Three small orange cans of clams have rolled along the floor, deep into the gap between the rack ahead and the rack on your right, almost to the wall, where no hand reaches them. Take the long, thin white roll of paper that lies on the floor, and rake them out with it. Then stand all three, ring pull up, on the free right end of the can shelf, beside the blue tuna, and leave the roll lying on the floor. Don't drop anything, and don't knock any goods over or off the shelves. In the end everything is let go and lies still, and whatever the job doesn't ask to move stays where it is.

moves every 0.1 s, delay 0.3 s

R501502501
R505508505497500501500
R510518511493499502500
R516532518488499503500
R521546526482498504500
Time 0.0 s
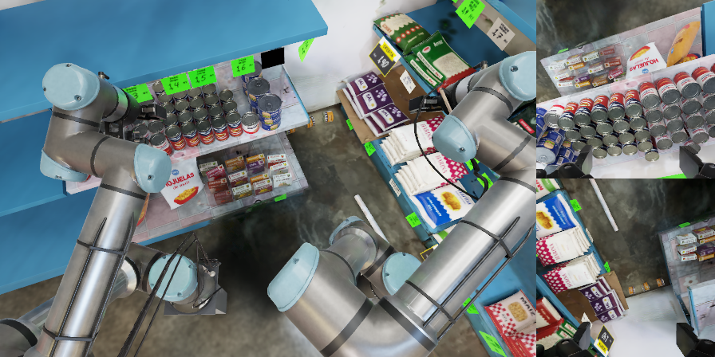C563 R599666384499587549400498502088 L414668382499588547400500497088

R524561534477497504500
R525577540473496504500
R523593545469494503500
R519608548466493502500
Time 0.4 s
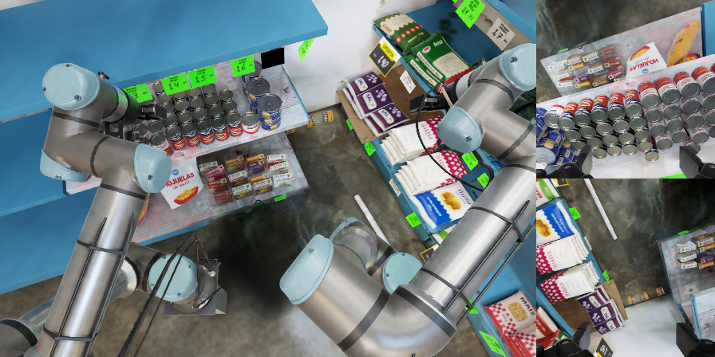C563 R602673388497591541400496501088 L414668382499588547400500497088

R513623549463491500500
R507598537471493499500
R501606535470491497500
R495615531469490495500
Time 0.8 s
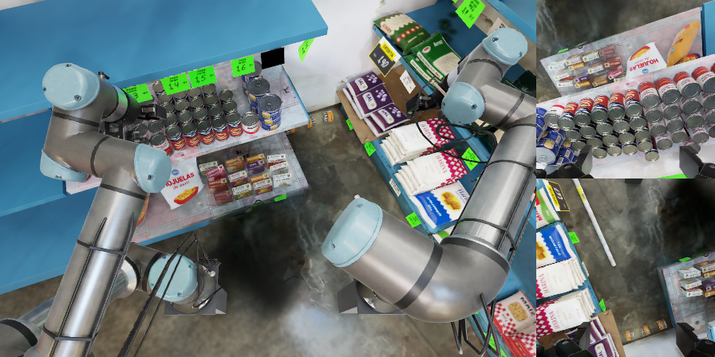C563 R608694398492598517400492499088 L414668382499588547400500497088

R490629529467488493500
R490605522474490494500
R485611517473488492500
R482614512473487491500
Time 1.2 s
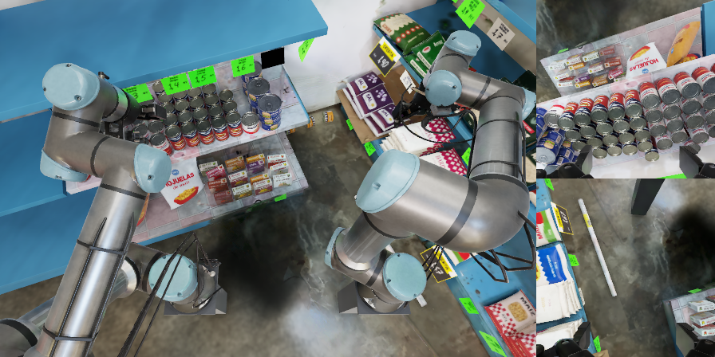C563 R609720407494599490400493494088 L414668382499588547400500497088

R478621507472485489500
R476623502473484488500
R475616497475484488500
R477603493479486489500
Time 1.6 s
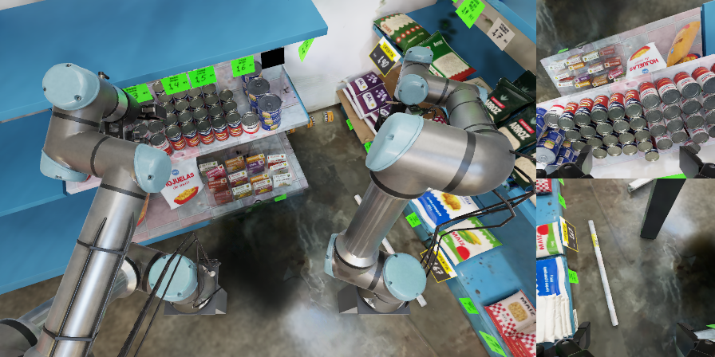C563 R606747412502594467401497485088 L414668382499588547400500497088

R480585492483488491500
R485562493488491493500
R491540495492494496500
R495523497495496498500
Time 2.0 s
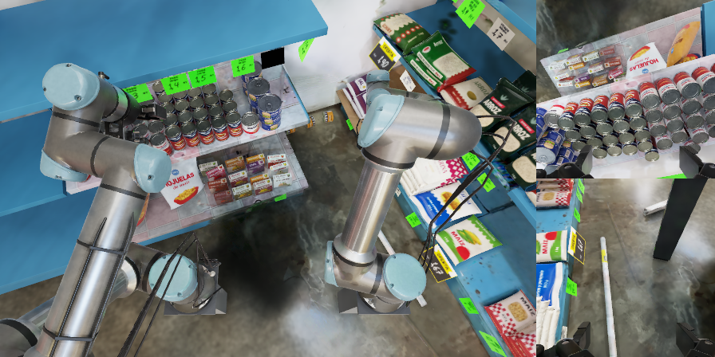C563 R600775411516584449404502473088 L414668382499588547400500497088

R498512499498498499500
R499506500
R499503500
hold
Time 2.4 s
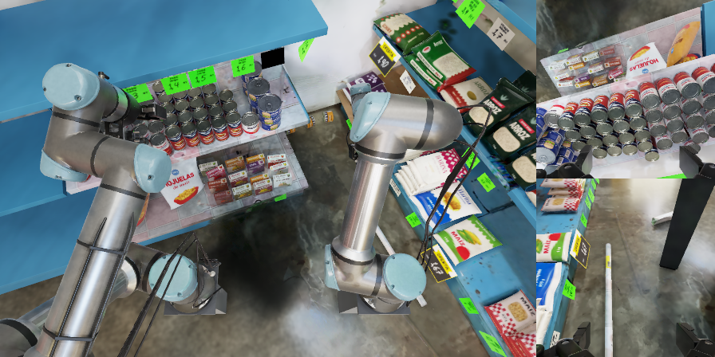C563 R597787410523579443406503467088 L414668382499588547400500497088

hold
hold
hold
hold
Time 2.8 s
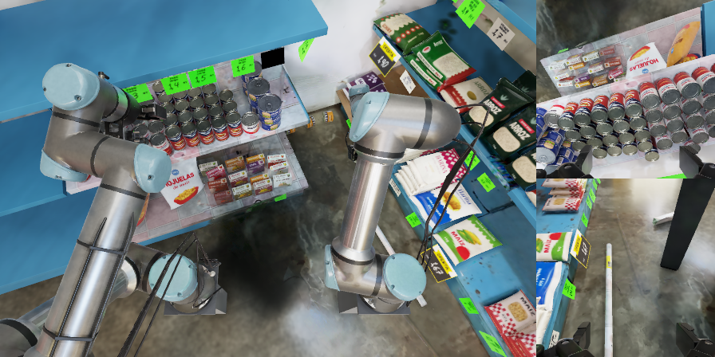C563 R597788410523579443406503466088 L414668382499588547400500497088

R502503503
R505514511498500499500
R510530523497500499500
R515551536496499499500
R520574546494499499500
R524597552493498498500
R527618551492498498500
R521597538494498499500
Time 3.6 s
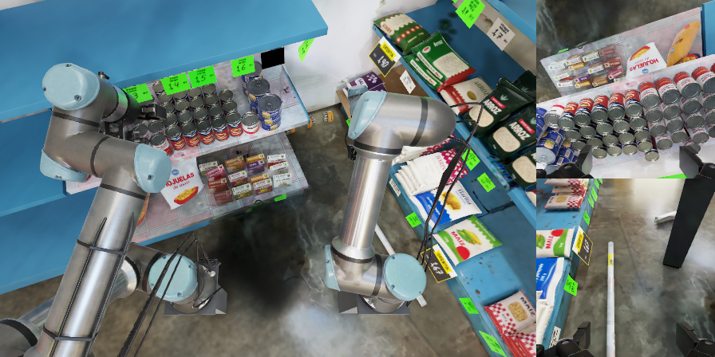C563 R599794415524577442406503466088 L414668382499588547400500497088

R521609532493498499500
R520619523493498499500
R520634516492498498500
R516609509493498499500
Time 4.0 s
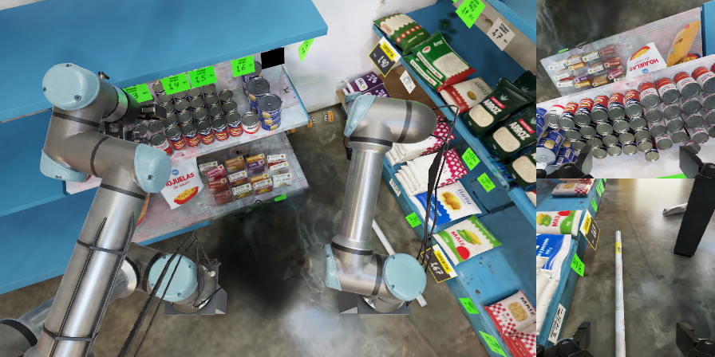C563 R604819426526574438407503464088 L414668382499588547400500497088

R514612500493498499500
R512609492493498499500
R510607486494498499500
R508596483494498499500
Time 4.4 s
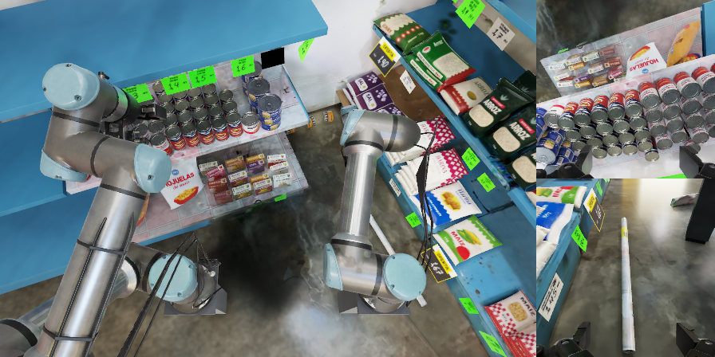C563 R609847431528569434407502462088 L414668382499588547400500497088

R506575484496498499500
R504549488497499500500
R502529492
R501515496
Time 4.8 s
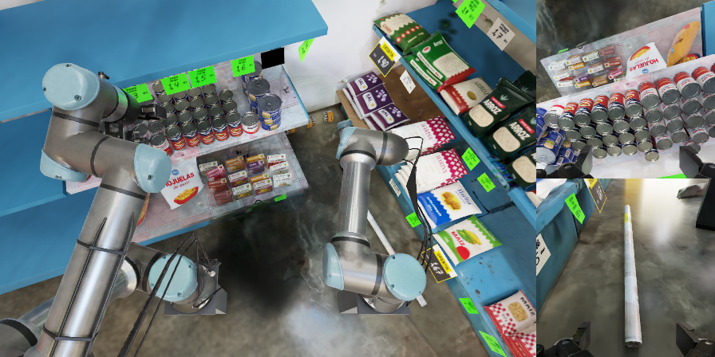C563 R611872429530566431408500461088 L414668382499588547400500497088

R501507498
R501503499
hold
hold
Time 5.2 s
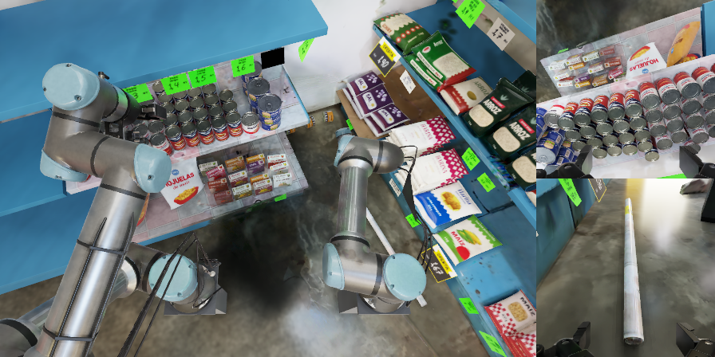C563 R611881427531564430408500460088 L414668382499588547400500497088

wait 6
R500498502
hold
hold
hold
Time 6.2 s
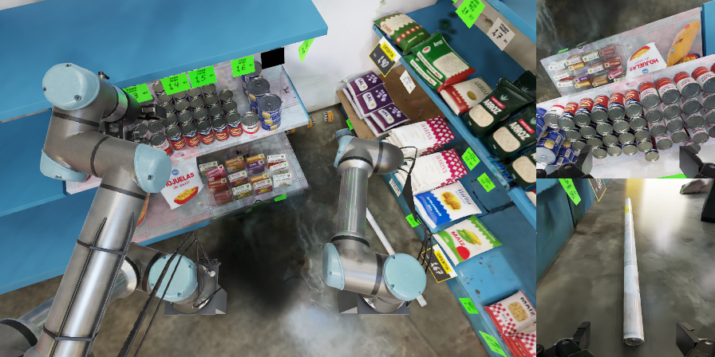C563 R612882426530564429408499460088 L414668382499588547400500497088

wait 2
R500505497500500499478
R501509493500500499478
R502514489500500500478
R502518485
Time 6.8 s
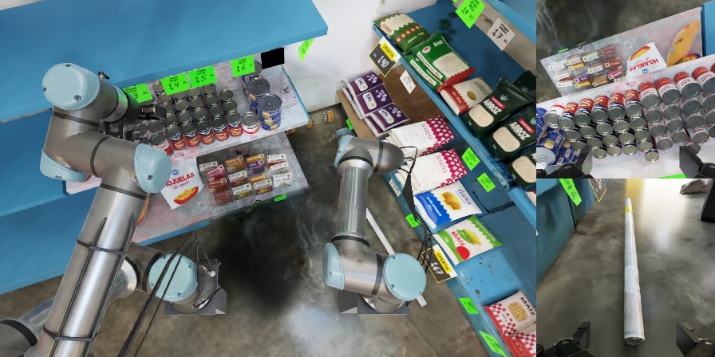C563 R612881427530564430408499460088 L414668382499588547400500497088

R503520483500500500485
R503520482
R504520482
R504520482
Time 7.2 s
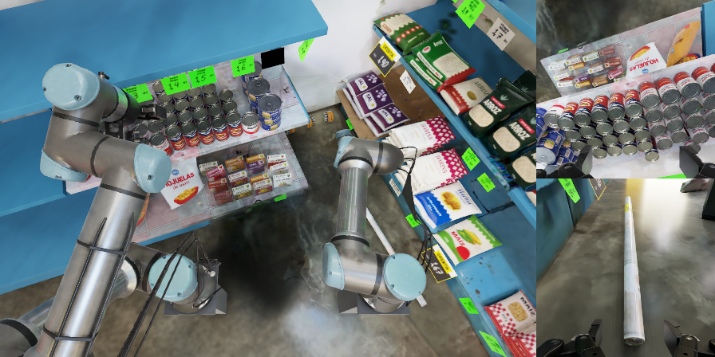C563 R612884425531564430408500460066 L414668382499588547400500497088

R505519481
R506519481
R507518481
R507518481
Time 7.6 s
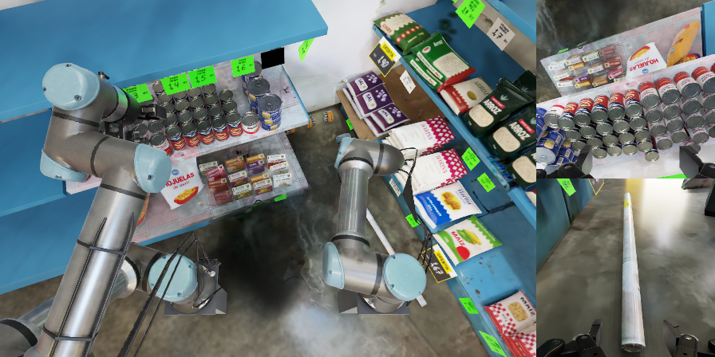C563 R613888422531565430408500460066 L414668382499588547400500497088

R507518481
R507517481
R506515483
R505513485
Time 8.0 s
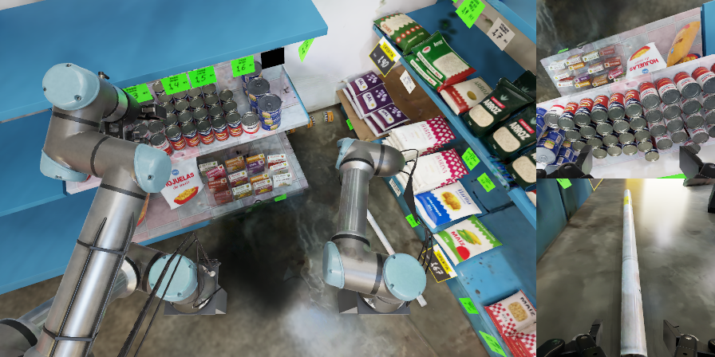C563 R614892418531565430408500460066 L414668382499588547400500497088

R504510489499500500460
R502507492499500500460
R501504494499500500460
R501502496
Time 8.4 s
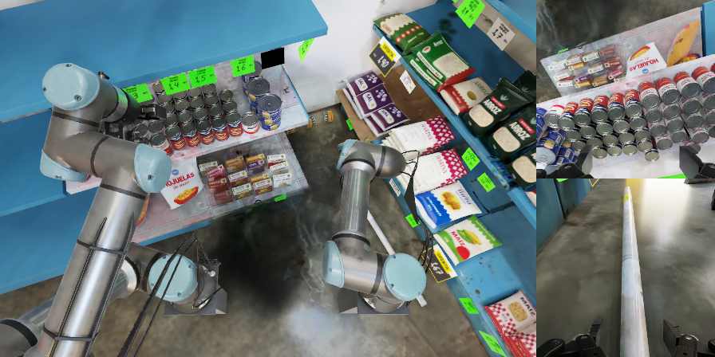C563 R616895415531565430408500460066 L414668382499588547400500497088

R501501497500500500460
R500500497500500500460
R500499497500500500470
R500497498500500500473
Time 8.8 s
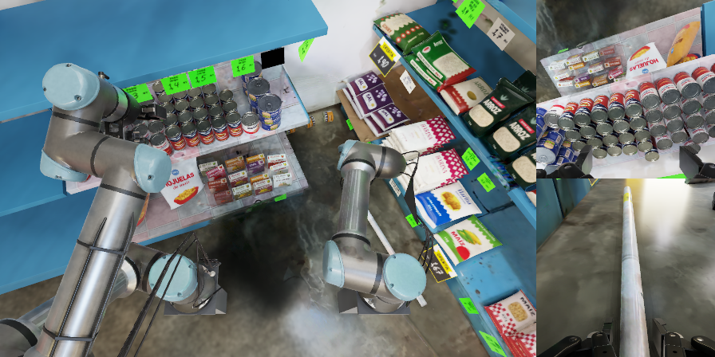C563 R616896414531564430408500460037 L414668382499588547400500497088

R497485500501500501473
R495473503503500502473
R491451507507500503490
R487434510510501503490
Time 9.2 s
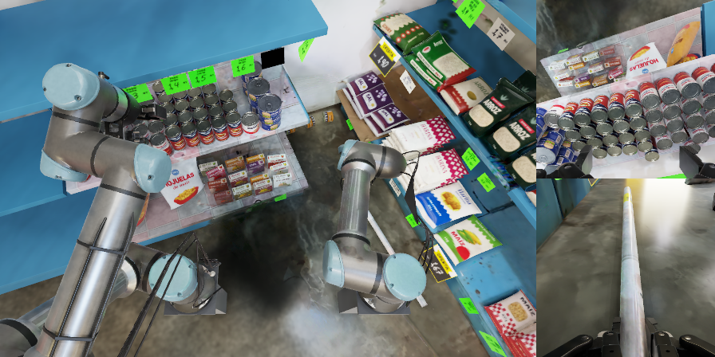C563 R616896413531564430408500460028 L414668382499588547400500497088

R484420512512501504490
R482412513513501504490
R485430510510501503490
R485428510510501503490
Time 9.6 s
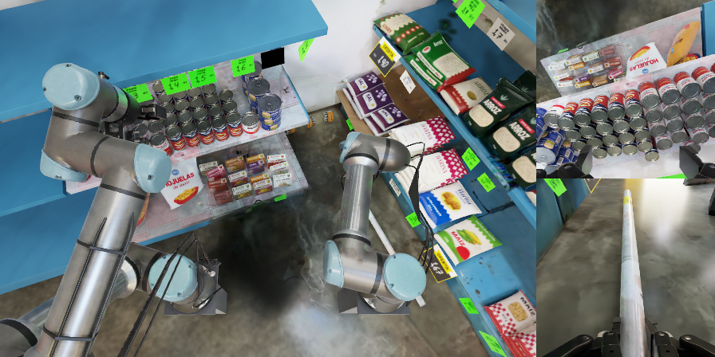C563 R615886414529568432408500460028 L414668382499588547400500497088

R484425510510501504490
R483417511511501504490
R481410513513500504490
R485429510510500503490
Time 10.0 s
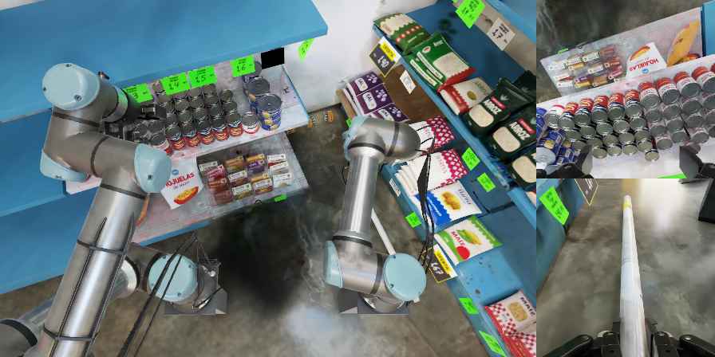C563 R611868416526574439408501461028 L414668382499588547400500497088

R485428510511500504490
R484425510511500504490
R483418512513501505490
R481410513514501505490
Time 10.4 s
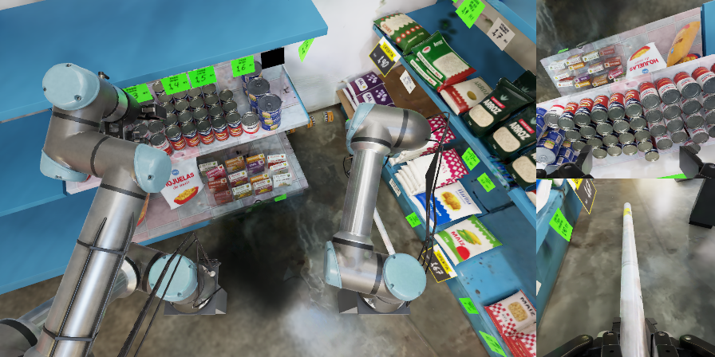C563 R607850419524580445408501462028 L414668382499588547400500497088

R485430510511501504490
R484427510514501505490
R484425511516501505490
R482417512520501507490
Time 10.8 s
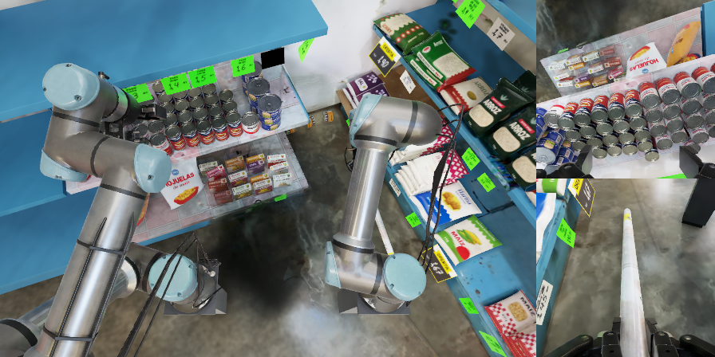C563 R603830422520586454407502463028 L414668382499588547400500497088

R482410513523501507490
R486430510518501506490
R485428511520501507490
R484425511522502508490
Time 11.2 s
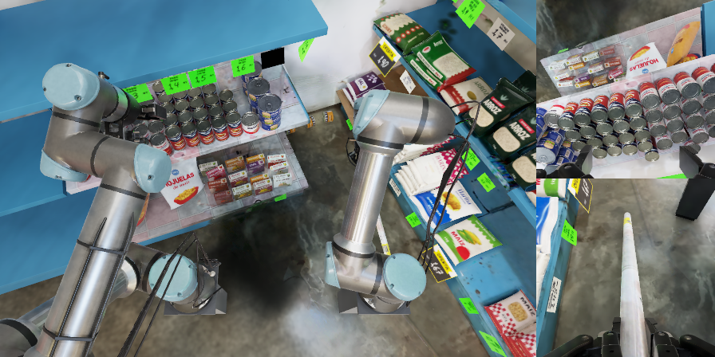C563 R600812424516592465407502464028 L414668382499588547400500497088

R483419513525502509490
R482413513529502510490
R482411514531502510490
R486432510524502508490
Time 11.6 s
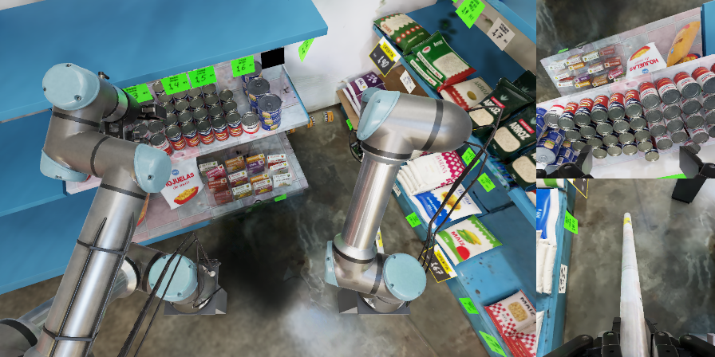C563 R596794427510598481406503465028 L414668382499588547400500497088

R486431510525502508490
R486432510525502508490
R485427511528502509490
R485427512530502510490
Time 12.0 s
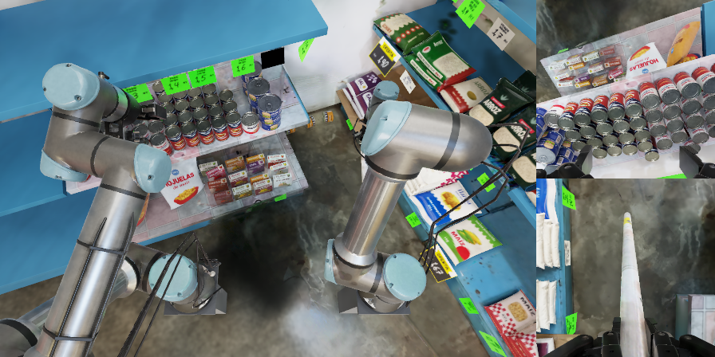C563 R592774430502600504405503468028 L414668382499588547400500497088

R485430511532502511490
R487439510532502511490
R489447509532502511490
R491459507529501510490
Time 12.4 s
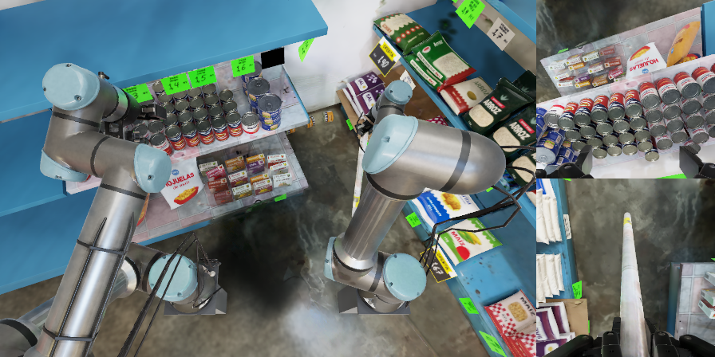C563 R589758433495597526404503470028 L414668382499588547400500497088

R493469505525501508490
R495479503518501506490
R497487501511501504490
R498492500506500502490
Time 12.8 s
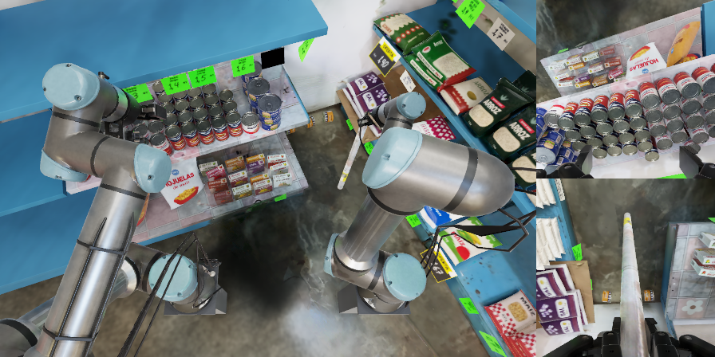C563 R586745435487586549404501473028 L414668382499588547400500497088

R499496500503500501490
R499497500
hold
hold
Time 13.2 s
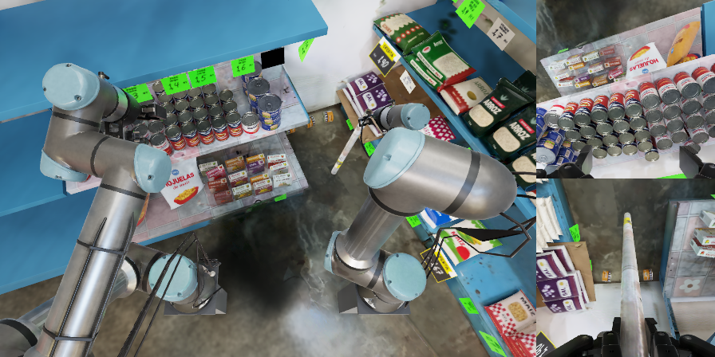C563 R585742435484579559404500473028 L414668382499588547400500497088

hold
hold
hold
hold
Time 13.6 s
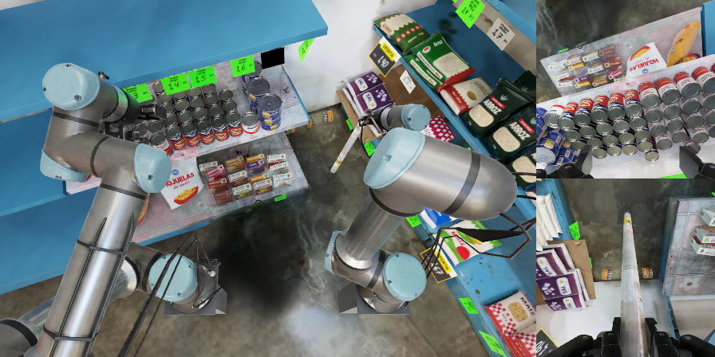C563 R585741435484578560404500473028 L414668382499588547400500497088

hold
R500500504
R501498515
R500495531500499501490
R499493550501499502490
R496490570501498503490
R492489589501497504490
R486489604501497505490
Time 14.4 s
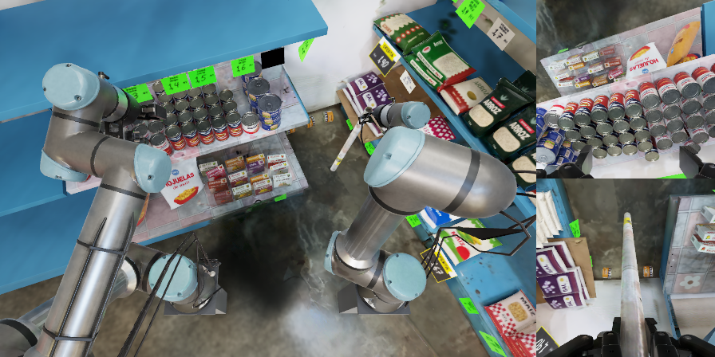C563 R585740439483578560404500473028 L414668382499588547400500497088

R479491615501496505490
R470494622502496506490
R462497624502496506490
R468500595501497505490
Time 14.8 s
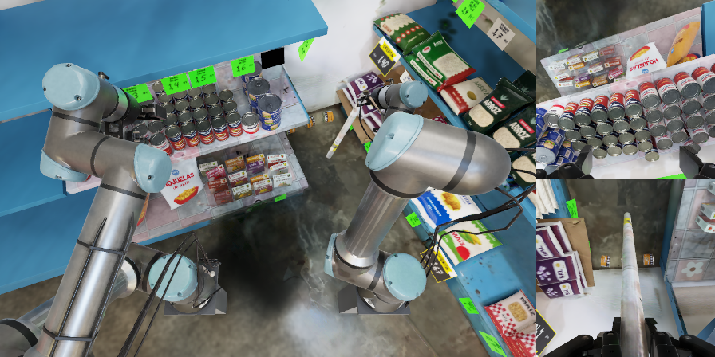C563 R584737458480577560404498471028 L414668382499588547400500497088

R462503592501496505490
R456506589501496505490
R449508590501496506490
R444511588500496506490
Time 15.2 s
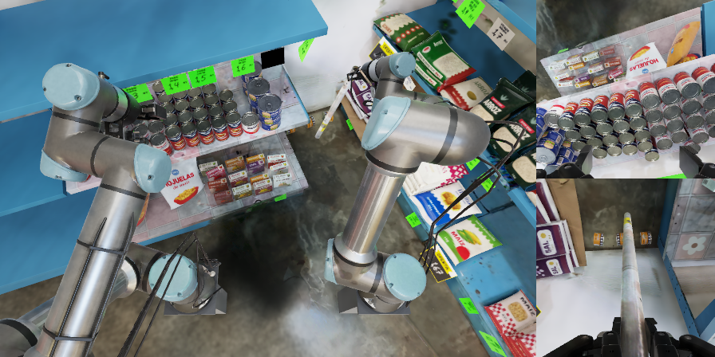C563 R576736486475575561405494468028 L414668382499588547400500497088

R443513580500496506490
R447513568500497505490
R454512553500497504490
R465510538500498503490
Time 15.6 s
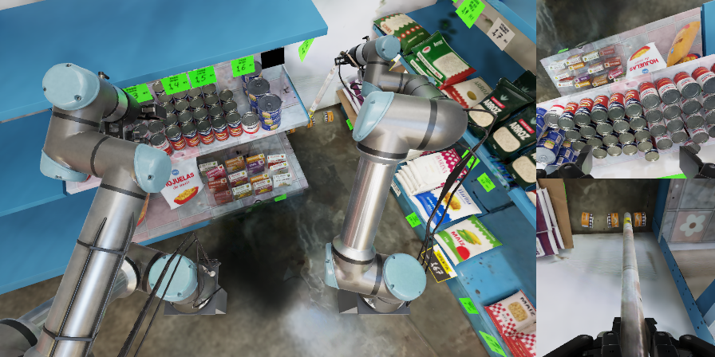C563 R565737507470574560407490465028 L414668382499588547400500497088

R476508524
R486505513
R492504507
R496503503
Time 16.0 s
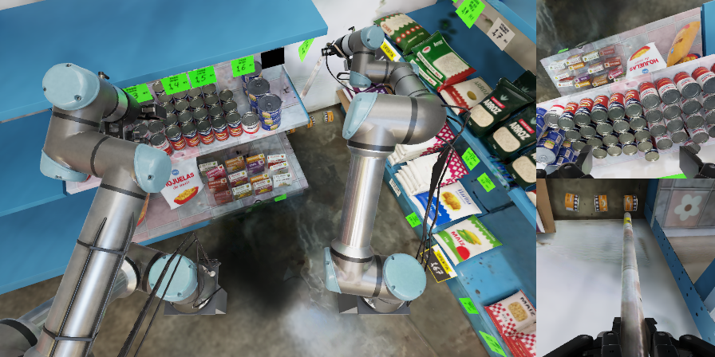C563 R554740521466572560408487463028 L414668382499588547400500497088

R498503501
R499502500
hold
hold
